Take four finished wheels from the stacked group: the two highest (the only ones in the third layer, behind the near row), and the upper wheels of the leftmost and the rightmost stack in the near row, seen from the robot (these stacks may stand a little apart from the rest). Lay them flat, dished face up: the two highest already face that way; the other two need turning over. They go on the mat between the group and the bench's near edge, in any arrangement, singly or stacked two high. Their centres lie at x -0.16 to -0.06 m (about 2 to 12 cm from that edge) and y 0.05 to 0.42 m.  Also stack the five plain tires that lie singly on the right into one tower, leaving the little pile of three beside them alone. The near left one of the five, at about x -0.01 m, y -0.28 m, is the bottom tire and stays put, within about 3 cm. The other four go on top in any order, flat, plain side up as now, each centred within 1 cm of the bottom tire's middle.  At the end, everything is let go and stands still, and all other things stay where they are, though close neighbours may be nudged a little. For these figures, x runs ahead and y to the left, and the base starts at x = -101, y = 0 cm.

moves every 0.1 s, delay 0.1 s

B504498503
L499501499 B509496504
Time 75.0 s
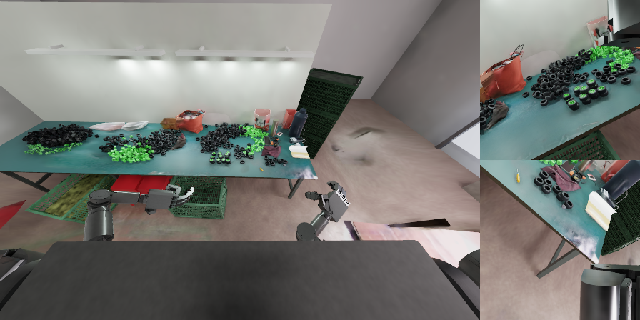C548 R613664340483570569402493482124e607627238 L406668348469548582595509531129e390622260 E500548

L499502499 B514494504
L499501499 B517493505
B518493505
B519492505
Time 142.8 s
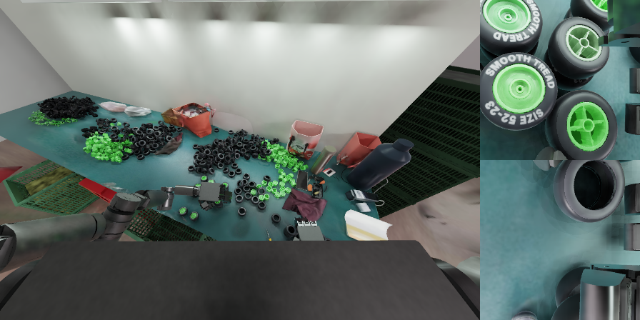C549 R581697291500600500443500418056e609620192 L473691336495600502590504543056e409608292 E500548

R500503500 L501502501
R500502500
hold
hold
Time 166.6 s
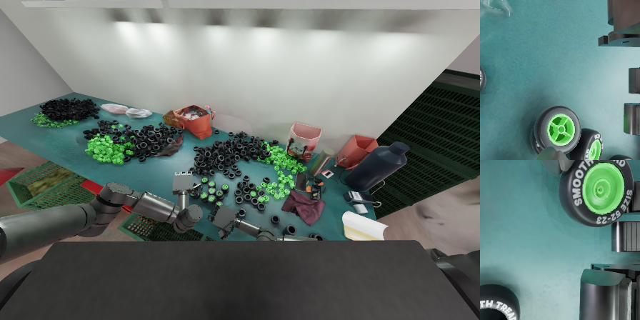C549 R477701308500600500558500418039e580629259 L426681355500600501435499576054e400602298 E500548

R500500500500500500506
R499501499500500500506
R499502500500500500506
R499502500500500500506
R499501500500500500506
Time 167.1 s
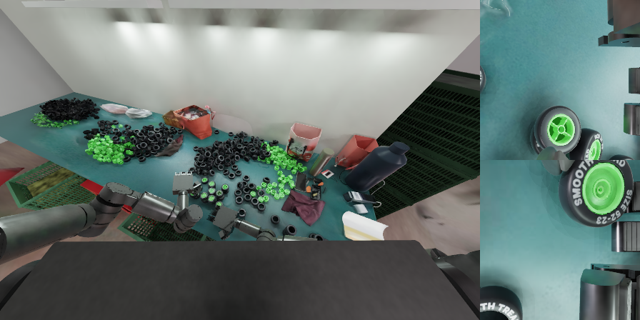C549 R477702308500600500557500418039e580628259 L426681355500600501435499576054e400602298 E500548

R500502499500500500506e495501492
R500503500500500500506e495501491
R500503500501500500506
R499502500501500500506
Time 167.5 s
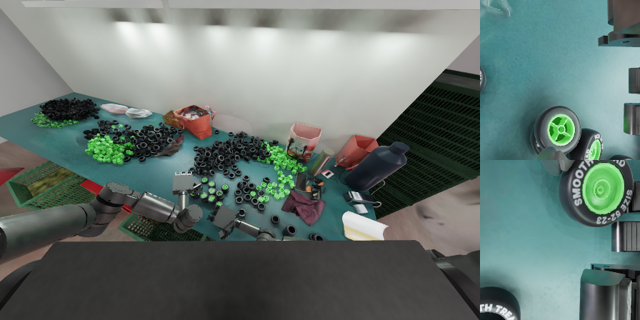C549 R477702308499600499557500418039e578628257 L426681355500600501435499576054e400602298 E500548

R500501500500500500506
R500502500500500500506
R500503500500500500506
R500503499500500500506e495500494
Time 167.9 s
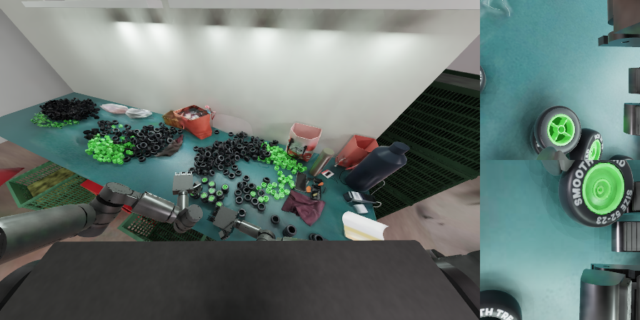C549 R477704308500600500557500418039e577628257 L426681355500600501435499576054e400602298 E500548

R499501500500500500506e495501492
R499500500501499499506
R500500500501500500506
R500500499500500500506
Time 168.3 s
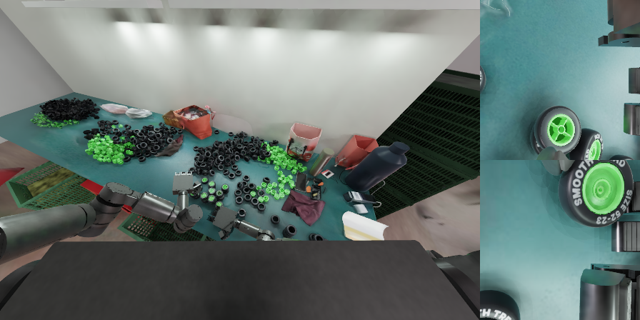C549 R477704308500600500557500418039e576628256 L426681355500600501435499576054e400602298 E500548

R500500499500500500506
R500500500500500500506
R500501500500500500506
R500501500500500500506
R500500500500500500506
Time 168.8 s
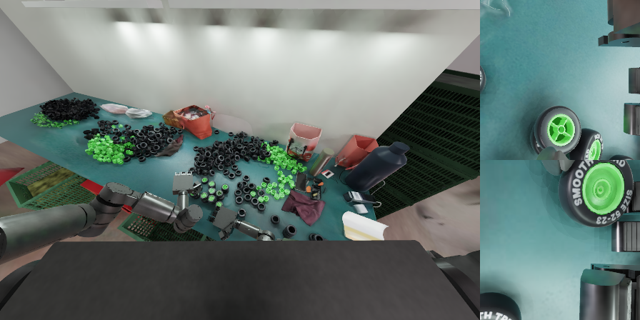C549 R477704308500600500557500418039e576628256 L426681355500600501435499576054e400602298 E500548

R500500500500500500506
R500501500500500500506
R500500500500500500534
R500499500500500500534
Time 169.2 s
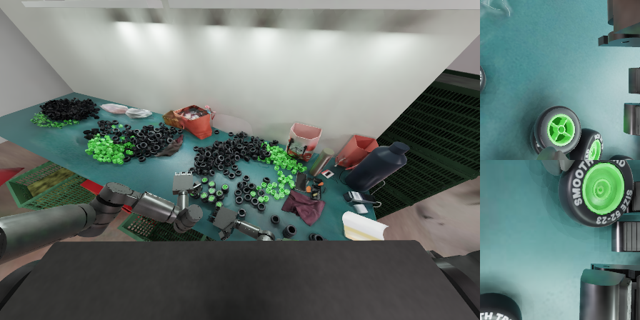C549 R477704308500600500557500418048e576628256 L426681355500600501435499576054e400602298 E500548

R500500500500500500512
hold
R500495500
R500490500
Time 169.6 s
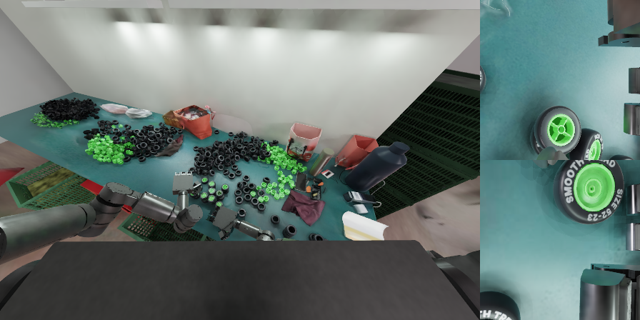C549 R476702308499600500557500418060e577629254 L426681355500600501435499576054e400602298 E500548

R500482500
R501476500
R501485499
R501497498
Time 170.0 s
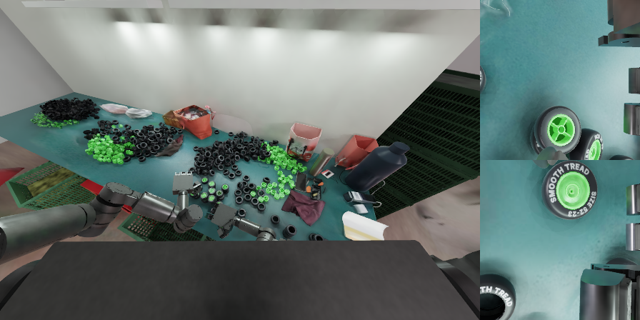C549 R476694309498600500557501418060e579630250 L426681355500600501435499576054e400602298 E500548

hold
hold
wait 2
R500499501500501501500e500500499
R501493504500505504500e501502493
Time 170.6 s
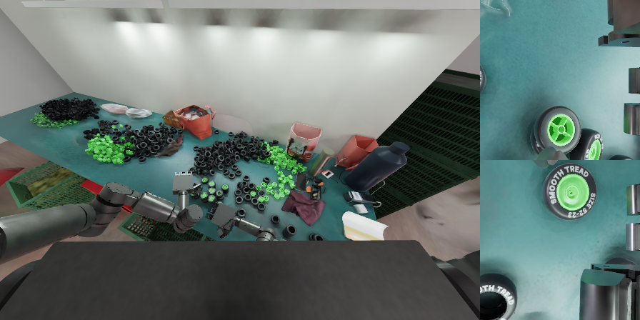C549 R476694308499600500557500418060e579631248 L426681355500600501435499576054e400602298 E500548

R505487508501510507500e503503484
R512482514500515510500e504504477
R523482519500520511500e505504470
R538484523501525510500e505503465
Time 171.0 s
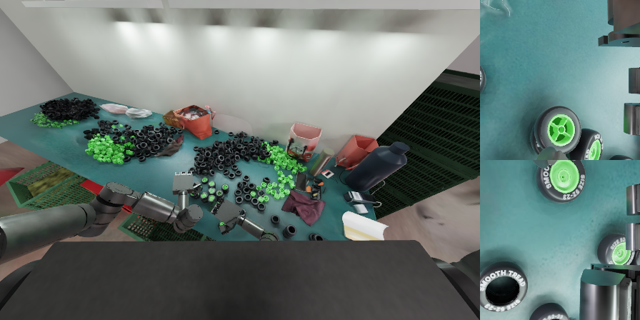C549 R482687314487599504538509408060e580632239 L426681355500600501435499576054e400602298 E500548

R554490523500529507500e506501461
R570498520498531504500e506499459
R582506513496533501500e506496459
R590512504495532497500e506494461
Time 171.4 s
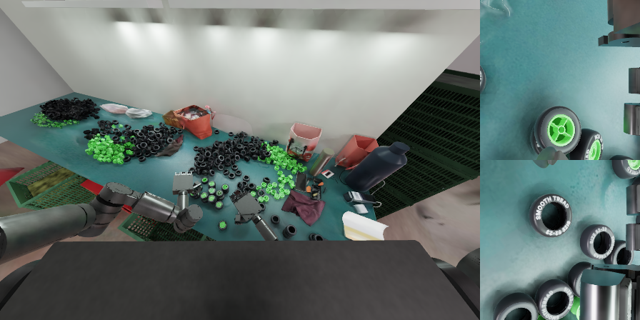C549 R510685324486598510494510401060e583631224 L426681355500600501435499576055e400602298 E500548

R590515493493530496500e505492463
R584517485492526494500e505492468
R570515481492521494500e504492474
R553511482494516496500e503493480
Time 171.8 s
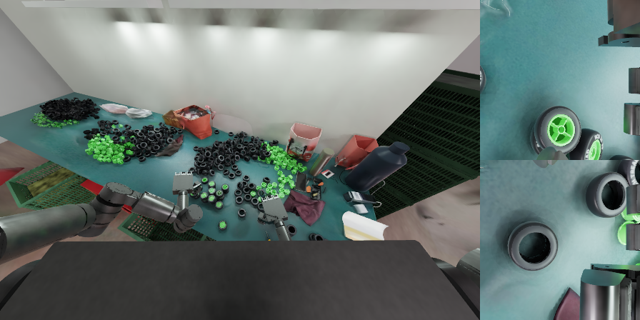C549 R546692319498600503457502410060e585629211 L426681355500600501435499576055e400602298 E500548

R532507487496509498500e501496488
R512503495498503499500e501498495
R502501499
hold
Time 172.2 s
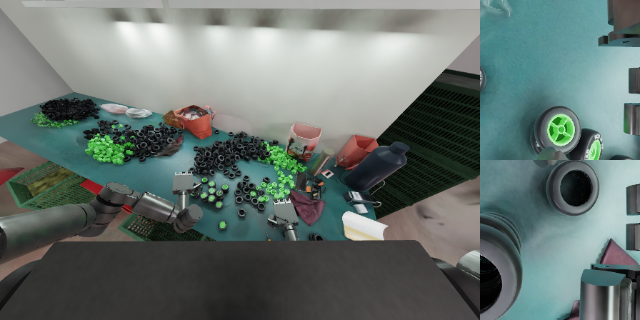C549 R554694316500600500450500413060e585627207 L426681355500600501435499576055e401602298 E500548

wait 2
R501505500500501500496 L500505499500497500500
R500510500 L501509498500494500500
R499510501 L502510497500493499500
R499507501 L501508498500495499500
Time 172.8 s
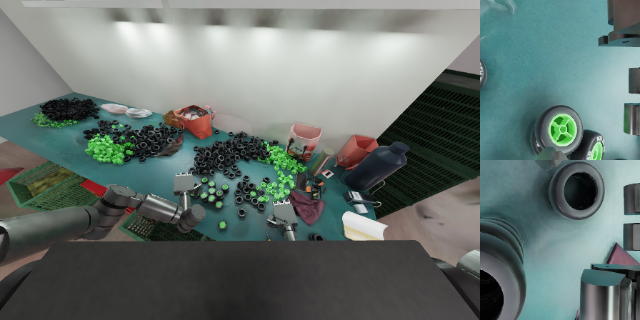C549 R553697316499600500449499414055e586628208 L427684354500600501431499572055e404604297 E500548

R500503500 L500508499
L500508500
L500507499
L501506499
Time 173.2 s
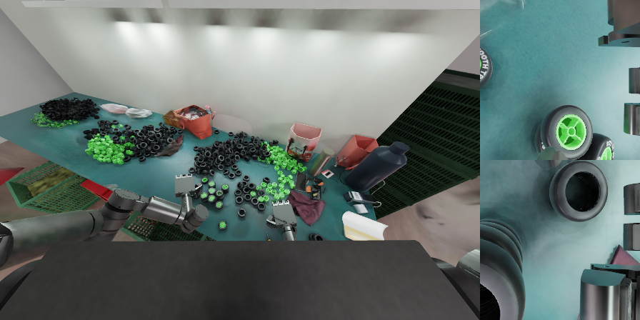C549 R553697316499600500450499414055e586628209 L426687354500600501429499570055e406607295 E500548

L501506500
L500506500
L500505500
L500504500
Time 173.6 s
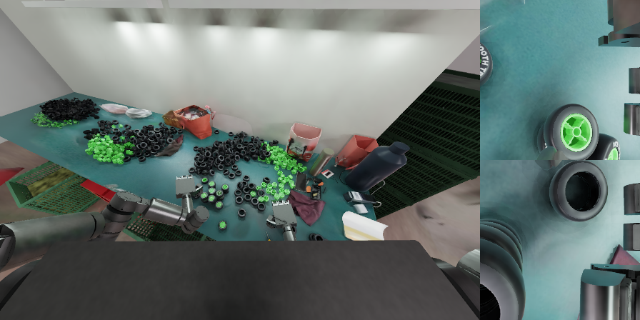C549 R553697316499600500449499414055e586628209 L426689354500600501429499570055e407608293 E500548

L501504500
L500504500
R500501500 L500504500
L500503500
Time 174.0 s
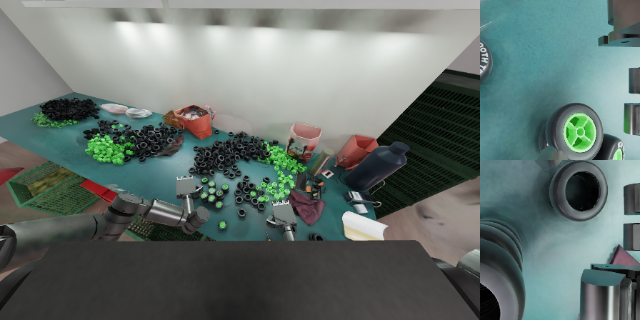C549 R553697316499600500449499414055e586628209 L426691354500600501429499570055e408609293 E500548

L500502500
R500501500 L500502500
R500502500 L500502500
R500503500 L501503500
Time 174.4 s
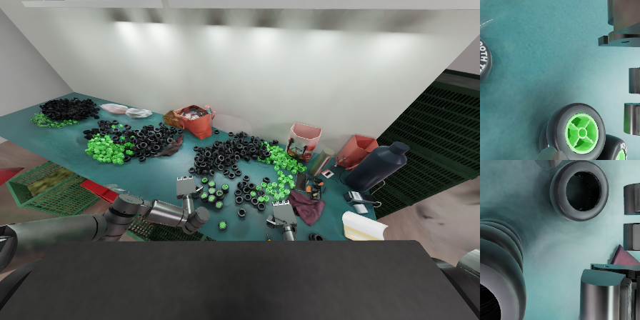C549 R553698316499600500449499414055e586629209 L426692354500600501429499570055e409609292 E500548

R500503500 L500503500
R500503500 L500503499
R500503500 L500502500
R500503500 L500502500
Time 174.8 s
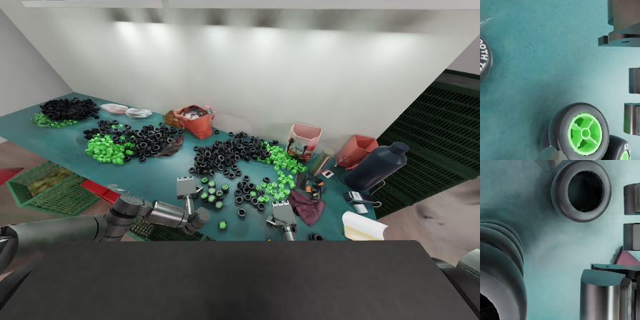C549 R553699316499600500449499414055e586629210 L426693354500600501429499570055e409610291 E500548

R500503500 L500503500
R500503500 L500503500e506499500
Le505498501
hold
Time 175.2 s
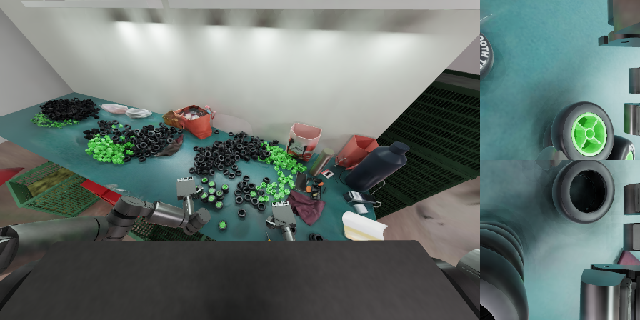C549 R553700316499600500449499414055e587629211 L426694353500600500429500570055e410610291 E500548

hold
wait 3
R501501501 L501501500
R501503501 L501502501
R501503501 L501502501
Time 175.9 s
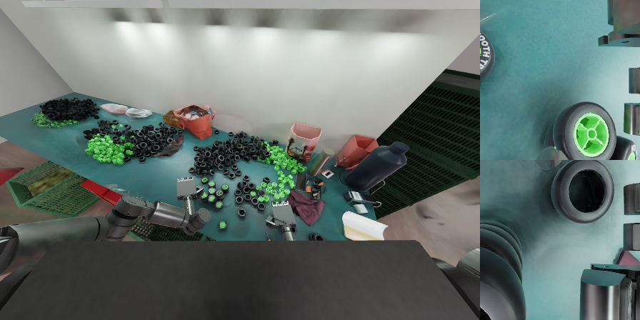C549 R553700316499600500450499414055e587629211 L426694354500600501429500570055e411610291 E500548

R501502501 L501503500
R500502500 L501503500
R500503500 L500503500
R500503500 L500502500
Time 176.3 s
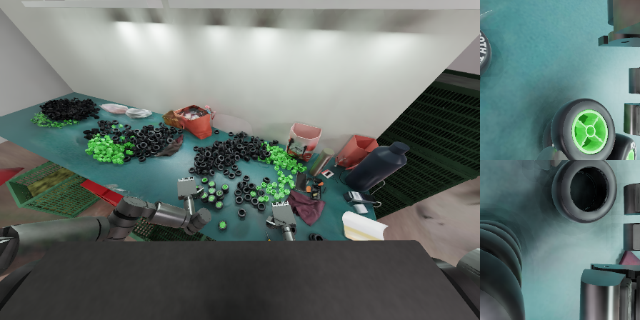C549 R553701316499600500450499414055e587630212 L427695354500600501429499570055e412610291 E500548

R500502500 L500503500
R500502500 L500503500
R500503500 L500503500
R500503500 L500503500
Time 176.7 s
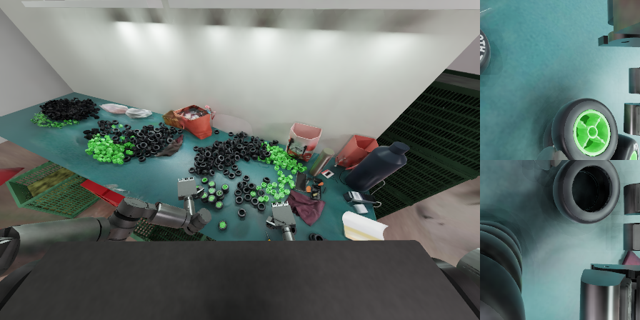C549 R553702316499600500449499414055e587630213 L427696354500600501429499570055e412611290 E500548

R500502500 L500503500
R500502500 L500503500
R500503500 L501503500
R500503500 L501503499
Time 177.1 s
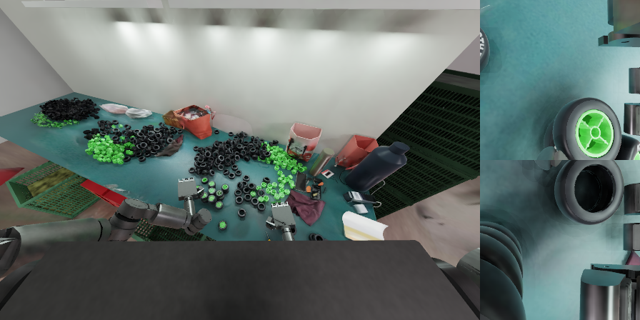C549 R553703316499600500449499414055e588630213 L427697354500600501429499570055e413611289 E500548

R501503500 L500502499
hold
hold
hold
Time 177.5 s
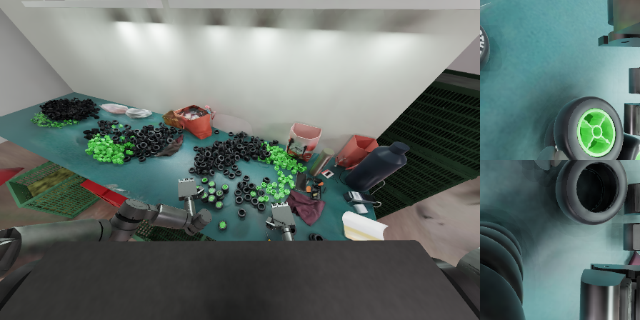C549 R553704316499600500450499414055e588630214 L427697354500600501429499570054e414612289 E500548

hold
R500500500500500500490 L500501500499500500490
R500500501500500500490 L500501500499500500490
R500500501500500500494 L499500501500500501486
R500500500500500500491 L500500500500500500490
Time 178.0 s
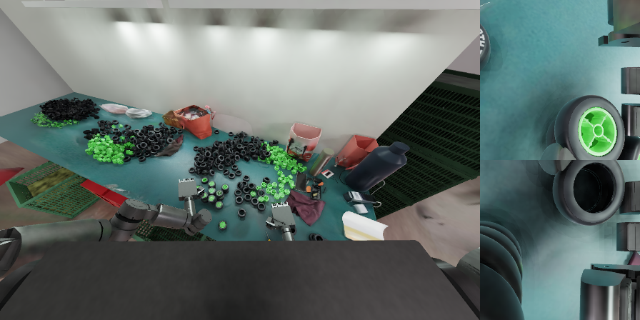C549 R553704316499600500449499414041e588630214 L427697354500600501429499571040e414612289 E500548

hold
R500500500500500500506 L500500500500500500505
R500495500500500500506 L499495500
R500490500500500500506 L498490499
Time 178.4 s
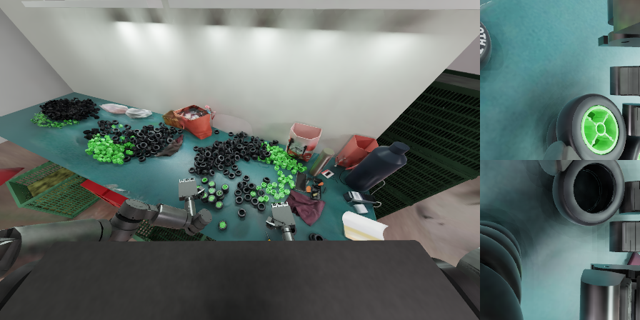C549 R554703316499600500450500414039e587630212 L427697353501600500429501570037e412610290 E500548

R499476500500500500506 L497478500500500500505
R499462500500500500506 L498469500500500500505
R499457499500500501506 L498464502
R499458499500500502506 L499464501
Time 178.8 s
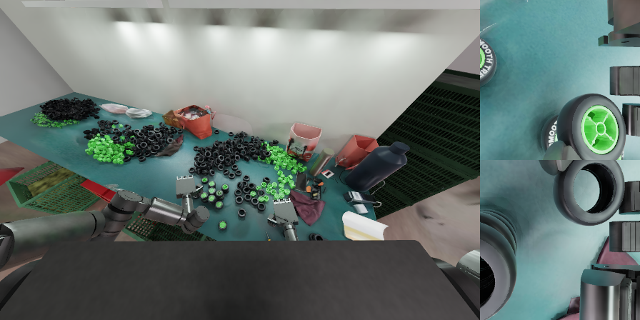C549 R555689317502600500450501413039e582626205 L427686353501600500429501571037e406605296 E500548

R499458499500500502506 L499464501
R499458499500501502506 L499464501e481485510
R498476499500501502505 L499479501e486495504
R498494500500501502505 L499494501
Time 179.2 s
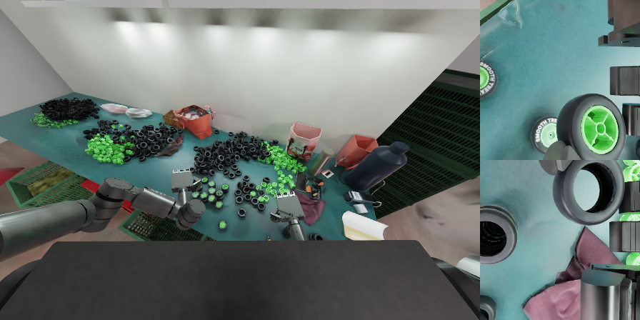C549 R554673317500600501449501414039e574619198 L427672354501600501429500570037e401598301 E500548

R500500500500500500506
R500500500500500500506
R500500500500500500506
R500500500500500500506
R500500500500500500506 L501501500e500501500
R500500500500500500506 L505503499500501497500e499501500
R500500500500500500506 L509505498499501493500e497500500
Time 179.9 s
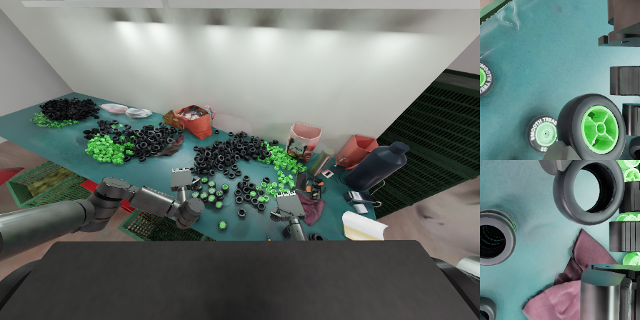C549 R554673317500600501450500414039e573618198 L427673354502600501429501571037e400598301 E500548

R500500500500500500506 L513507498499502489500e495500500
R500500500500500500506 L518508496498502486500e494500500
R500500500500500500506 L521509494497502484500e493500500
R500500500500500500506 L525509493497502481500e492500500
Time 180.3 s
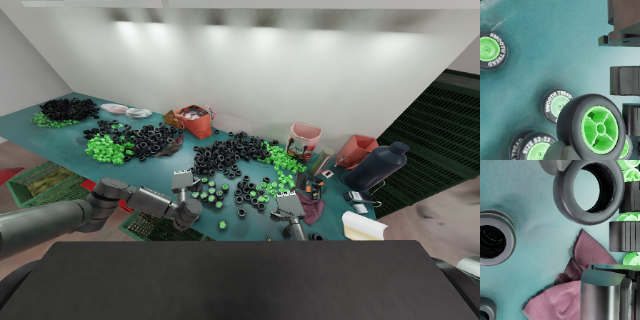C549 R554674316500600501450500414039e573618197 L435676352522597497434517573037e397598301 E500548

R500500500500500500505 L528507491497502479500e491500500
R500500500500500500505 L530505488496501476500e490499500
R500501500500500500506 L532502486494501474500e488499500
R500501500500500500506 L533499485493500473500e487499499
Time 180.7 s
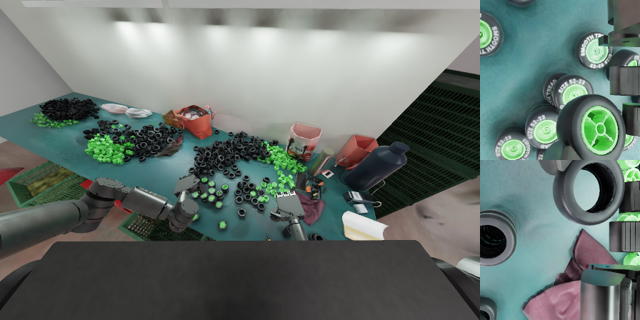C549 R554674316500600501450500414039e573618197 L448678347555583491446544572037e393598301 E500548

R500500500500500500506 L534495484493499472500e488499499
R500500500500500500506 L533491483492498471500e488499499
R500500500500500500506 L532487482490497470500e487498499
R500500500500500500506 L529484482489496470500e486498499
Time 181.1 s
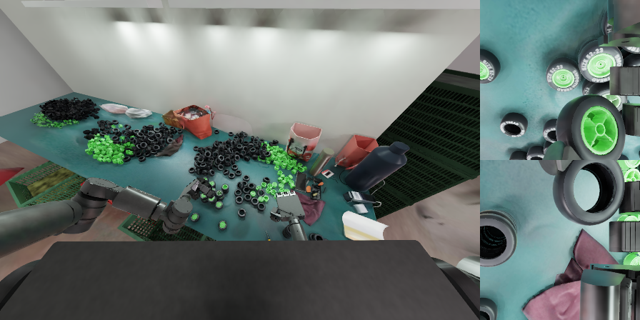C549 R554674316500600501450500414039e573618197 L463674340586548485471572563037e388597300 E500548

R500500500500500500506 L527480482489495470500e487498498
R500500500500500500506 L525477482488495470500e487498498
R500500500500500500505 L521475484487495471500e487497498
R500501500500500500505 L518474486486494473500e487497498
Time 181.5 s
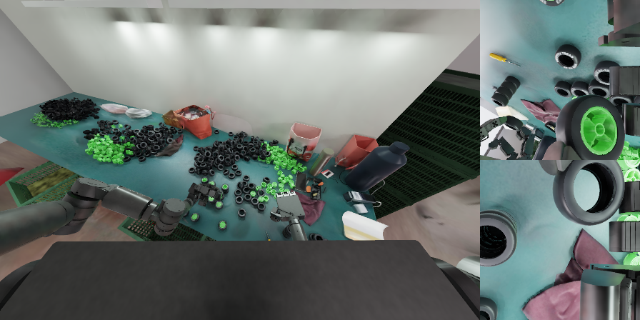C549 R554674316500600501450500414039e573618197 L473664332599502488504588547037e382596299 E500548

R500500500500500500506 L515474487486493474500e489498498
R500500500500500500506 L512474488486493475500e489498498
R500500500500500500506 L509475489486494477500e489497498
R500500500500500500506 L507476491486494479500e490497498
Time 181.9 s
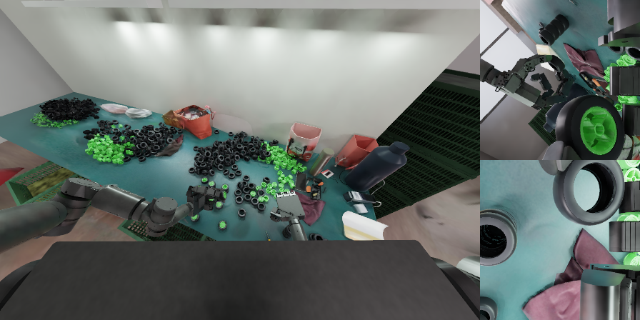C549 R554674316500600500450500414039e573618197 L479653327593464502534589529037e377595299 E500548

R500500500500500500506 L505478492487494482500e491498498
R500501500500500500506 L503481493488495484500e492498498
R500500500500500500506 L502484495489496485500e493498498
R500500500500500500506 L501486496491496488500e494498498
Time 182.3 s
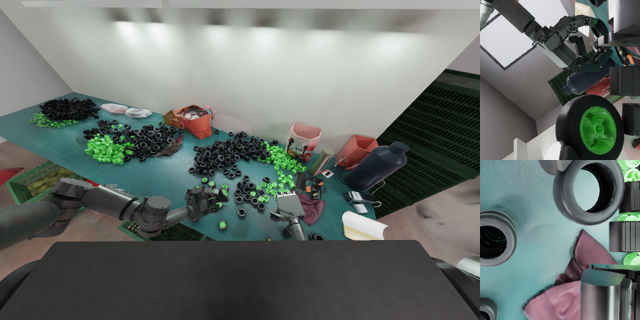C549 R554674316500600500450500414039e573618197 L480645324580443519554582516037e374594298 E500548

R500500500500500500506 L501489496493497491500e496499499
R500500500500500500506 L501493497494498493500e497499499
R500501500500500500505 L501496499497499496500e498500499
R500501500500500500506 Le500500500
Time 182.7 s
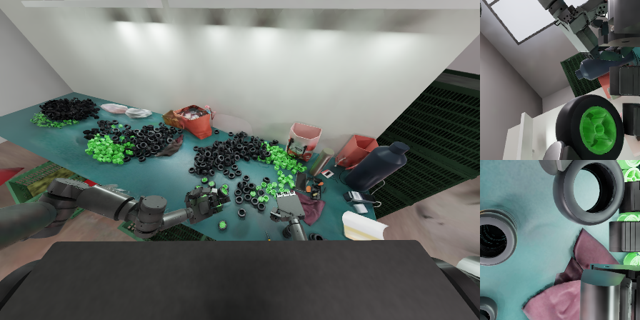C549 R554674316500600500450500414039e573618197 L481641323573437526562578512037e372593297 E500548

R500500500500500500506
R500500500500500500506
R500500500500500500506
R500500500500500500506
R503503495499500500506e504500497
R511508483498500499505e518501489
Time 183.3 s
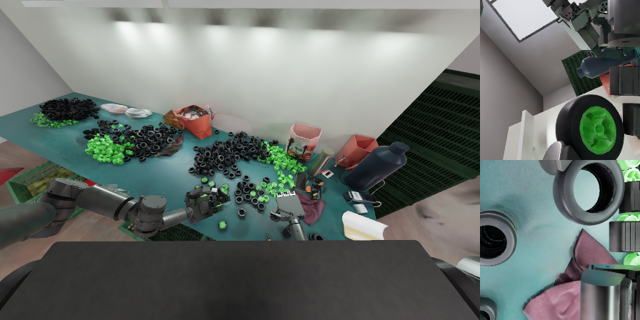C549 R554674316499600500450500413039e576618196 L481641323573437526562577512037e372593297 E500548

R520512471499500499505e535500481
R526512464499500499506e545498477
R527508466500499498506e547495479
R521503472501499500506e542494484
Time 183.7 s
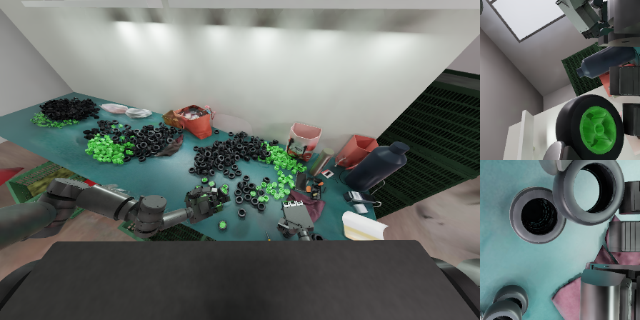C549 R563679302499600498449498414038e588618189 L481641323573437526562577512037e372593297 E500548

R514500483502499499506e528496490
R506499493501500499506e511498497
R501500499500500500506
R499500500500500500506
